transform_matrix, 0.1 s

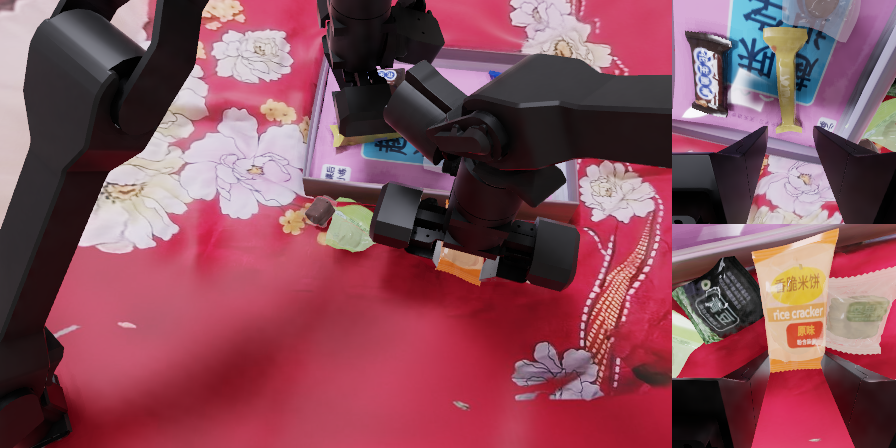R 211 -81 16, -1 -3 -100, -16 -99 3, 44. L 376 56 57, -3 2 -100, -96 -29 2, 41. Camera -50 10 549, 48 7 -87, 15 -99 0
right matrix: 0.987 -0.158 -0.009 0.211 -0.158 -0.987 -0.025 -0.081 -0.005 0.026 -1.000 0.016; gripper: 0.044
left matrix: 0.285 -0.958 -0.030 0.376 -0.958 -0.286 0.024 0.056 -0.031 0.022 -0.999 0.057; gripper: 0.041

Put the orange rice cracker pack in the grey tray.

right matrix: 0.990 -0.143 -0.007 0.209 -0.143 -0.989 -0.024 -0.079 -0.004 0.024 -1.000 0.027; gripper: 0.039
left matrix: 0.326 -0.945 -0.032 0.372 -0.945 -0.327 0.024 0.063 -0.033 0.023 -0.999 0.061; gripper: 0.042
